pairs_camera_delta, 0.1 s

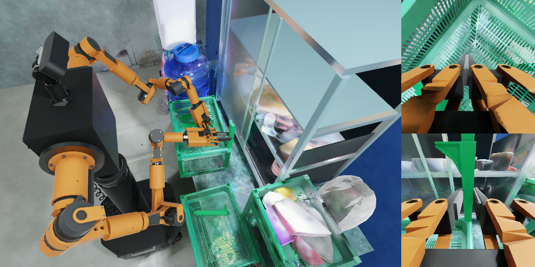R 123 14 1052, 97 -1 26, 17 78 -60, 18. L 41 4 1229, 32 75 58, -64 62 -46, 0. Camera 1195, 0 -60 -80

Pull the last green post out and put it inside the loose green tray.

R: position x=+0 y=-2 z=-2 rotation rx=+0.5 ry=+0.5 rz=-1.0 grip=-18 | L: position x=-3 y=+2 z=+5 rotation rx=+0.6 ry=-0.4 rz=+0.7 grip=+1
